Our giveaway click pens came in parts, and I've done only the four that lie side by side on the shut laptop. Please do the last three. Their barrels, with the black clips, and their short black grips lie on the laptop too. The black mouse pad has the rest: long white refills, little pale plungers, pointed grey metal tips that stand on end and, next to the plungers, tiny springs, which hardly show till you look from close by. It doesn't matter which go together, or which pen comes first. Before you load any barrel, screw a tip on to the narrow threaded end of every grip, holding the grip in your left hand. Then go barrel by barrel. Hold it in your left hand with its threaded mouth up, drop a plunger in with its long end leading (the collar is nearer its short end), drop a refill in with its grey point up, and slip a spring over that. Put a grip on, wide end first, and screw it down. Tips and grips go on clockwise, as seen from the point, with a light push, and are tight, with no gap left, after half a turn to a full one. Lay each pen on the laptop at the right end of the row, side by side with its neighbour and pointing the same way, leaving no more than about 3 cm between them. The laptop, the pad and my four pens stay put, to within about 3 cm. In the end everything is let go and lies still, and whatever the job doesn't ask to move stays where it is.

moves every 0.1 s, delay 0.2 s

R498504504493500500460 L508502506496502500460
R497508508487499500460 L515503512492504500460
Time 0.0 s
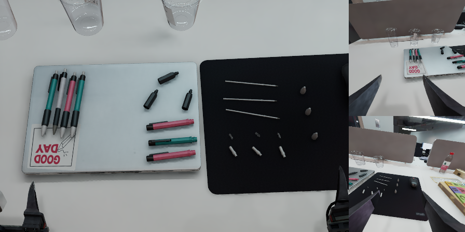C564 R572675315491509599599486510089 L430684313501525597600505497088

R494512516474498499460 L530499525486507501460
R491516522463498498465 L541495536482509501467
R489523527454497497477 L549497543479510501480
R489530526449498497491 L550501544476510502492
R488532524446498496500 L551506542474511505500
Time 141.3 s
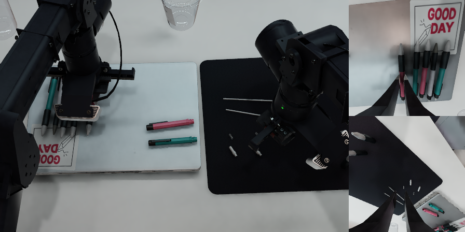C564 R545692336501600499426500433018 L461702358500599485400501506009

L499503496
L500503496
L499503496
L499503496
L499503497
L500502497
L499501497
L499501497
L499502497
L500502497499500500514
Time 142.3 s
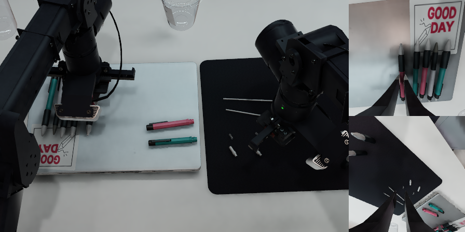C564 R545692336501600499426499433018 L461703358500599484400501506009

R500500501501499499500 L500501497499500500511
L500501497499500500507
L502500498
L502495494
L502490491
L507484484500491500500
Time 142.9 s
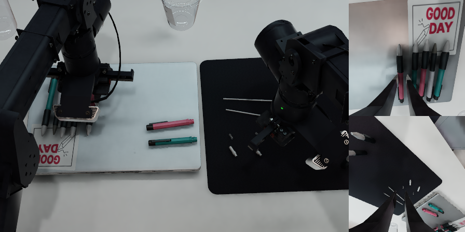C564 R545692336501600499426500433018 L460703358499599484400500506019

L513477481502482500500
L525478483505464500500
L533483485507451500500
L539489485506441500500
L541490486506437498500
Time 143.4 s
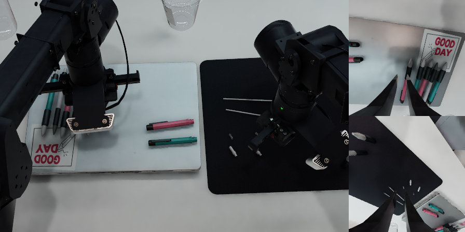C564 R545692336501600499426500433018 L466699349501599486405497470019

L541490487504435496500
L542490487503434494500
L542490487501438493500
L543490487500443492500
L535490490499459493500
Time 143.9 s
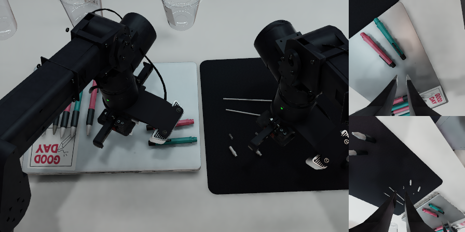C564 R545692336501600499426500433018 L483698341510599496469499405019

L527490492499473494500
L515490497500486496500
L507491501501493497500
L505491502502497497500
L504491502502499497500
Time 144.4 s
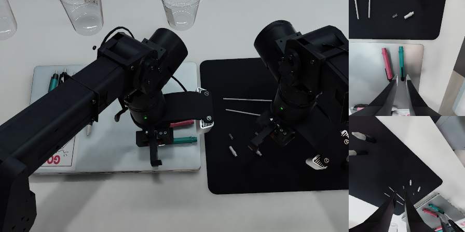C564 R545692336501600499426500433018 L492698337514599499507498400019

L504491502502499497500
L504491502502499497500
L504493501
L503496501
L502498500
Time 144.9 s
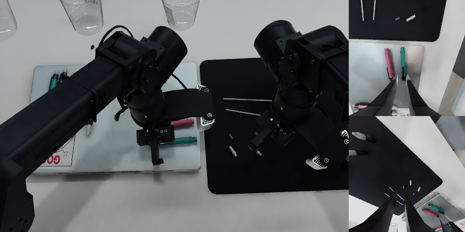C564 R545692336501600499426500433018 L493696338516599500509499400019

hold
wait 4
L504502501
L508504501
L515511501500501501500
L519519501
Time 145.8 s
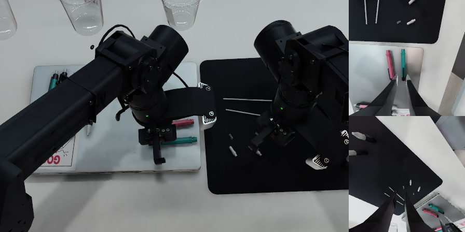C564 R545692336501600499426500432018 L495695338517599502509500400019

L515521501
L509519502
L503514503
L500511501
L498508500
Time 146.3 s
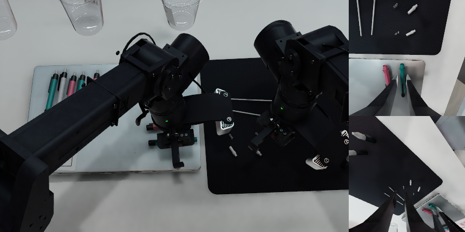C564 R545692336501600499426500432018 L502701339517598501508500400019

L498507500
L497506501
L497506500500500503500
L497506500500500503482
L497506500500500503481
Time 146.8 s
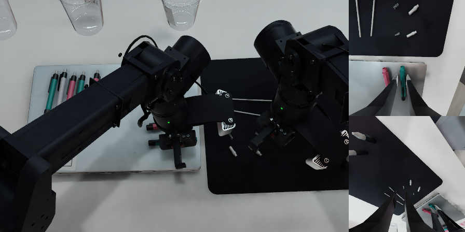C564 R545692336501600499426500432018 L502702339517598501508500400019

L498504500499500502492
L498503500500500502492
L498503500500500501492
L498503500
L498502500
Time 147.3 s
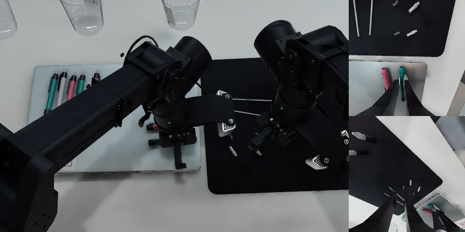C564 R545692336501600499426500432018 L502703339516599501508500400009

L498503500
L498503500
L498502500
L498503500
L498503500
L498502500
R492501500500499500500 L499495500
R485502500 L498489500
R478514501 L498476499502496496492
R477524501 L500465499505493489492
R485527501499500500500 L502460500511485475492
R494525501 L504463500515479463492
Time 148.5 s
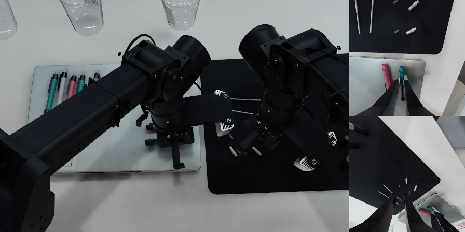C564 R538696336502600499428501431018 L500698337517598504511502401009

R499514502 L506465504517476453492
R500506502 L509462506519478448492
L509459506520483444492
L508456505521488442492
L505464502520495445492
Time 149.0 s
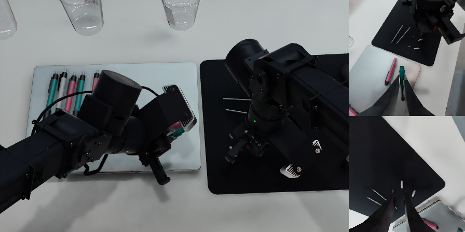C564 R537702336502600499428500430018 L498689335560572536546506411009

L500471499521500449492
L498480496518502464492
L497483494515503476492
L499483497510503487492
L501487498506502494492
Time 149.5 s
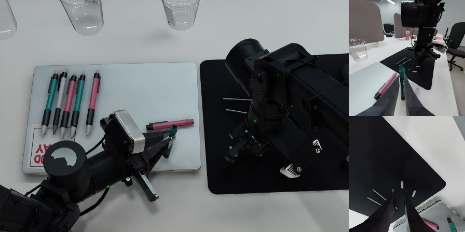C564 R537702336502600499428500431018 L498685334585506553553491416009

L501489499504501497492
L501492500503501498492
L501493500502501498492
L501494500
L501495500
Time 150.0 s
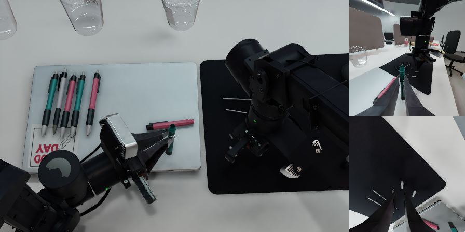C564 R537702336502600499428500431018 L498683334586500552551492415009

L501497500
hold
hold
hold
R501503499
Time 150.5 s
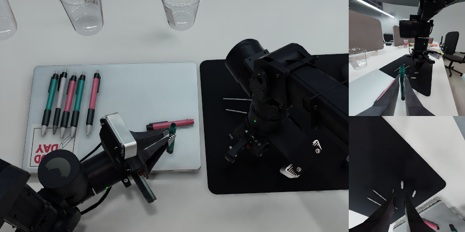C564 R537702336502600499428500431018 L498682333586499551551492414009

R501506498501501500500
R502511497501502500500
R502513497
R501511499
R500509501
R500505502
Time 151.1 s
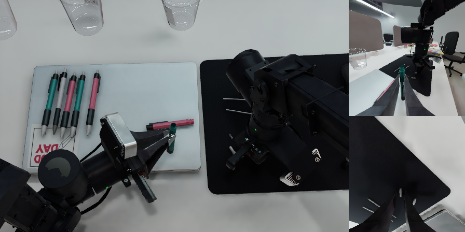C564 R538708334502600498427500432018 L498682333586499551550492414009

R500503502
R500503502
R500503501
R500503502
R500503502
R500503502
R500503502
R500503501
R500503502
R500503502501501500483
R500503502501501500483
R500503500500500500494
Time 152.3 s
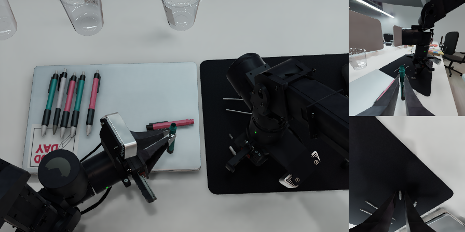C564 R537709335501600499426500432007 L498682333586499551550492414009

R501503500500500500495
R501503500500500499495
R501503500500500499495
R501503500
R501503500
R501496500
R501489500
R499476500503493502495
R496466500507486505496
R491464501515469509496
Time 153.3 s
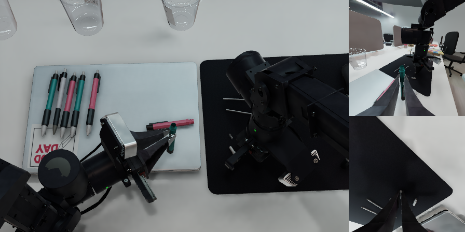C564 R537706335501600500427501431006 L498682333586499551550492414009

R487469501521457512496
R483473503527449511496
R481472506533446511496
R481472507537446507496
R480471507541447504496
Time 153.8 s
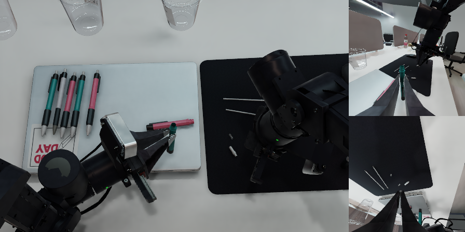C564 R531692334476594524479519404006 L498682333586499551550492414009

R481470508545450501495
R481469507548451499495
R481468507551455496495
R481467506554458495495
R481466506557462493495
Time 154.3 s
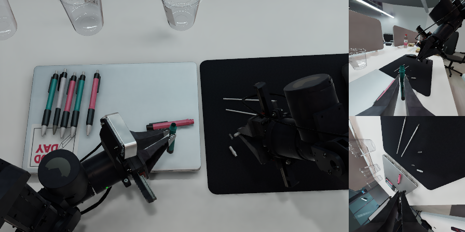C564 R523680334444569546542572444006 L498682333586499551550492414009

R481464505559464493495
R481465505561469491495
R481467503563472491495
R477474502565477490495
R474480501565480491495
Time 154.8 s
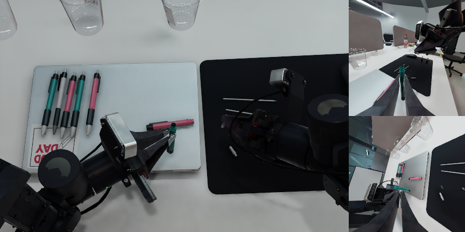C564 R515670334422532553556572540006 L498682333586499551550492414009

R466486500556485493495
R460489498547490495495
R465492497530495498495
R474492501518499500495
R487491502509501502496
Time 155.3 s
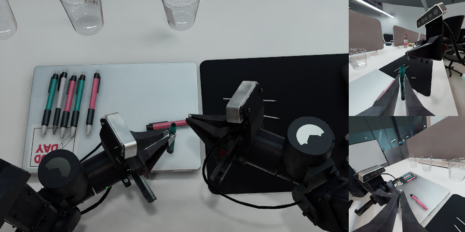C564 R500671332411504546546519587006 L498682333586499551550492414009

R496492501505501502496
R500492502504501502496
R500493501504500501495
R500494501503500501495
R500493501503500501495
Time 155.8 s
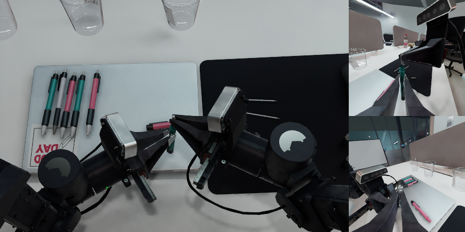C564 R497671332411501546546514588006 L498682333586499551550492414009

R499494501
R499496500
R500497500
hold
hold
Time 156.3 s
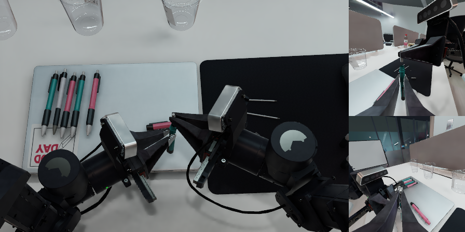C564 R497669332411500546546513588006 L498682333586499551550492414009

R500501500
R500502500
R501505499
R501509499
R501511499
R500511499
R500508499
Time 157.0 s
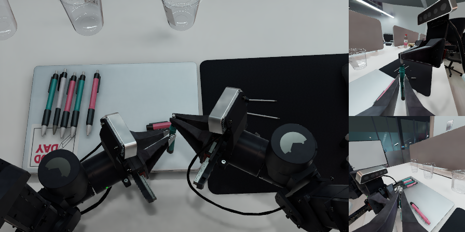C564 R497671332411499546546512588006 L498682333586499551550492414009

R500506499
R500504499
R500504499
R500504499499500500514
R500504499499500500509
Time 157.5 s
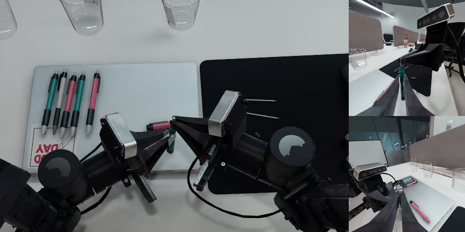C564 R497673332411499546546512588006 L498682333586499551550492414009

R500503499499500499506
R500502499
R500502499
hold
hold
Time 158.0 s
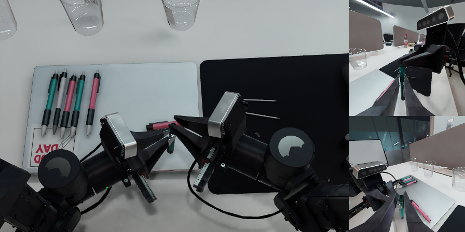C564 R497674332411500546546513588015 L498682333586499551550492414009

hold
hold
hold
R506499498
R511499495
R518500494491502501500
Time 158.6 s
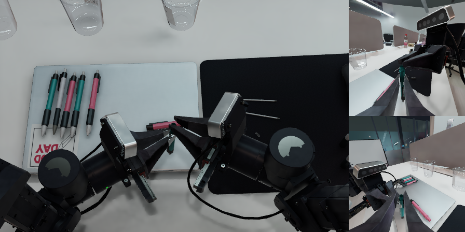C564 R497674332411500546546513588015 L498682333586499551550492414009

R522502495482504502500
R520508503464509504508
R517516509450513505508
R516522514442519506500
R516525515439524506500
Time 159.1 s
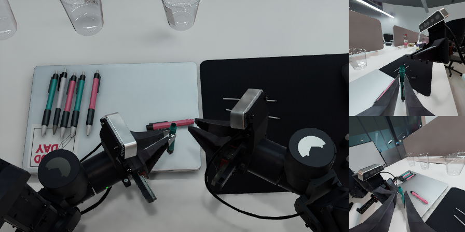C564 R506673332416515553554544572021 L498682333586499551550492414009

R517526515439529505500
R518525513441532504500
R519525513444536502500
R520526512445539500500
R520526511449543497500
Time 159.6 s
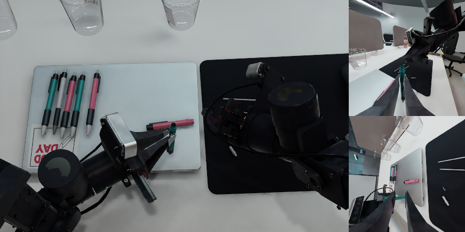C564 R512681342439560552563576485022 L498682333586499551550492414009

R521525509451546495500
R522524509455549491500
R523523508458551488500
R525524508464549485500
R527524508468546483500
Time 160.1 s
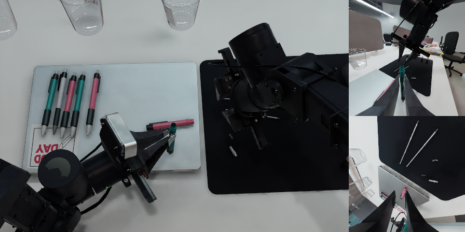C564 R520691352476594525526531409022 L498682333586499551550492414009

R524520506477533486500
R520516502485522489500
R513507499492511494500
R507503496496505497500
R504501496498502498500
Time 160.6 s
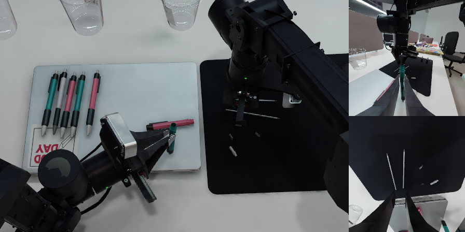C564 R529700357500600501484501401022 L498682333586499551550492414009

R503501497
R503500497
R503500497
R502500498
hold
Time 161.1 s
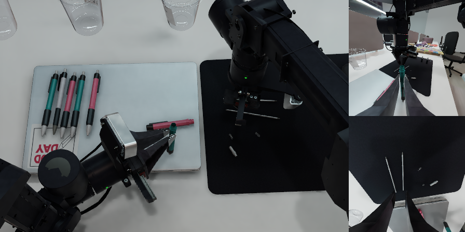C564 R529700357501600500482500402022 L498682333586499551550492414010

hold
hold
hold
R502505499
R505509498
R508515499500500501500
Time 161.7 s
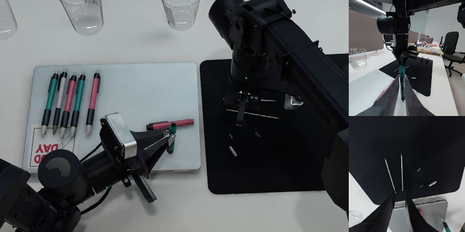C564 R530701356502600499482499402022 L498682333586499551550492414010

R508516501
R505515503
R502513503
R498507502
R498505502
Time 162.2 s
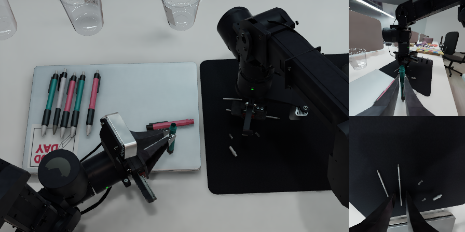C564 R533708355503600498481498402022 L498682333586499551550492414010

R498504502
R498504502
R498504502
R498504502
R498504502
R498504502
R498504502
R498504502
R498504502500499502494
R498504502500499502494
R498504501500499501489
R498504500500499501491
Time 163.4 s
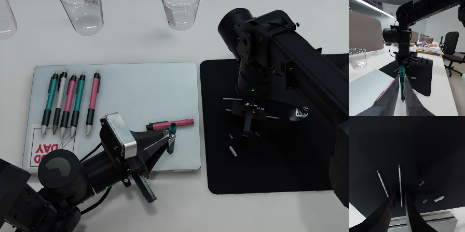C564 R533709356502600499481499402018 L498682333586499551550492414010

R498503498499500501493
R498503498499500501495
R499503498499500500495
R499503497
R499503497
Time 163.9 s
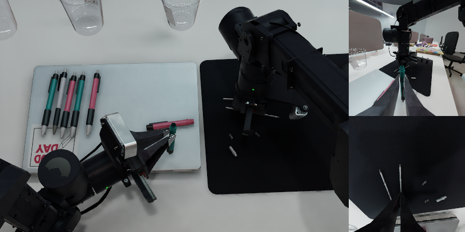C564 R533709357501600500481500402002 L498682333586499551550492414010

R499503497
R499503497498500500504
R499503497
R499497497
R499490497
R497476496502494503500
R496463497507488506500
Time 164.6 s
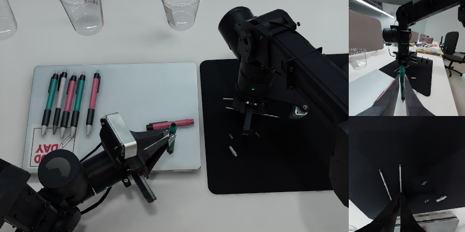C564 R533709356502600499482499402002 L498682333586499551550492414010

R492456497517474511500
R487457497525462515500
R483460499532454515500
R481460501537452514500
R481459502542452510500
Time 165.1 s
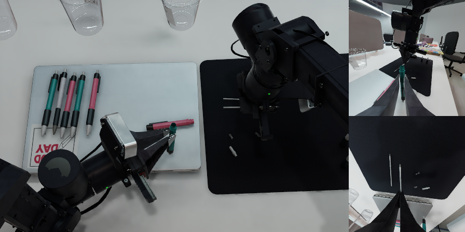C564 R529693352481596519521523405002 L498682333586499551550492414010

R481458502545453508500
R481457501549455505500
R481457500551457503500
R482455500555461500500
R482454499557464499500
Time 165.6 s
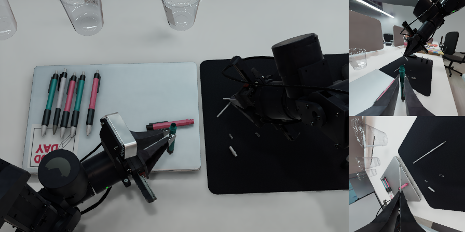C564 R520678347444569546564571471002 L498682333586499551550492414010

R482454498559468498500
R483455497561471497500
R480461493562476496500
R476467488562479497500
R468479482551485498500
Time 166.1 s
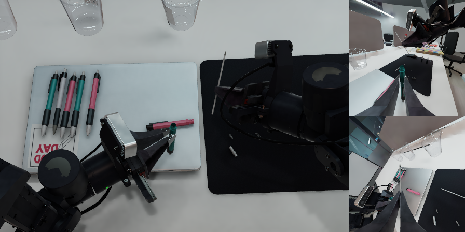C564 R513665343419526553558553562002 L498682333586499551550492414010

R463487477540490499500
R469491481525495500500
R480493488514500501500
R491492496507502501500
R497492500504501501500
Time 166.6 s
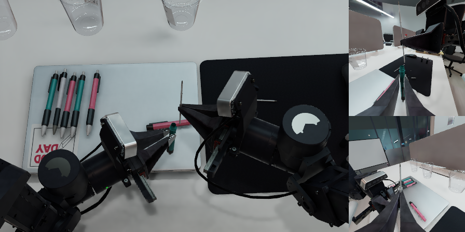C564 R498665333411503546546513588002 L498682333586499551550492414010

R501492503503501502500
R501492502503501502500
R501492502503501502500
R501492502
R500493502
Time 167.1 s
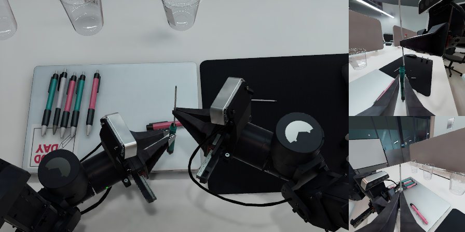C564 R498664333411502546546512588002 L498682333586499551550492414010

R500495501
R500496501
R500498500
hold
hold
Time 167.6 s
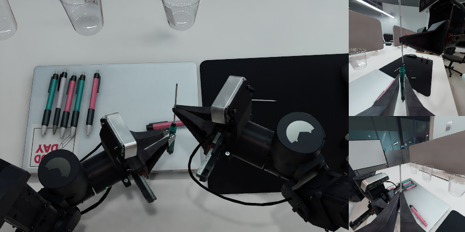C564 R498663333412500547547511588002 L498682333586499551550492414010

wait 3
R500501500
R499503501
R499509500
R498514500
R498519498
R498523497
R499520497
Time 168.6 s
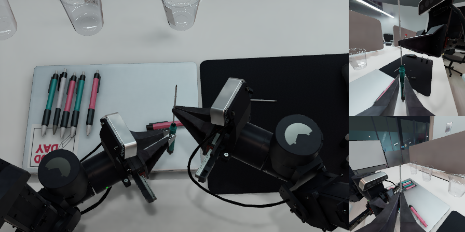C564 R497666333412499547547511588002 L498682333586499551550492414010

R500514497500500501500
R500507498
R500504499
R500503499500500500514
R500504499499500500513
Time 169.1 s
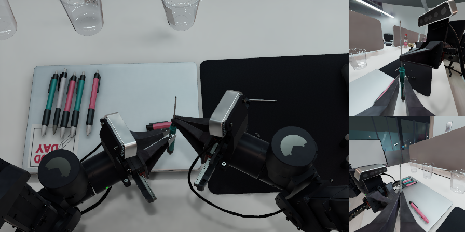C564 R497671332412498547547510588002 L498682333586499551550492414010

R500505499499499500508
R499505499
R499503499
hold
hold
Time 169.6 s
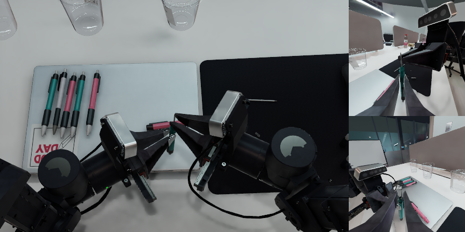C564 R497672332412498547547510588014 L498682333586499551550492414010

hold
hold
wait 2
R505500497
R510499495
R520501494495503494500
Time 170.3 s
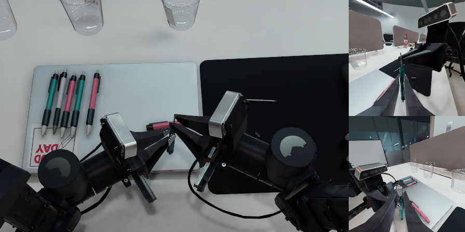C564 R497673332411499546546511588014 L498682333586499551550492414009

R528504495490506490500
R532520503479511477500
R534535510470515466500
R537544512465514457500
R540550510461511452500
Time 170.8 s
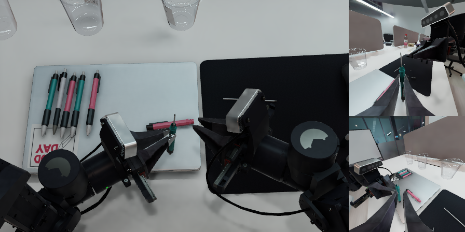C564 R509675333421528554559516579014 L498682333586499551550492414009

R542549507460506450500
R544547503460502449500
R543543500463497454500
R543538499466495459500
R535527497475495472500
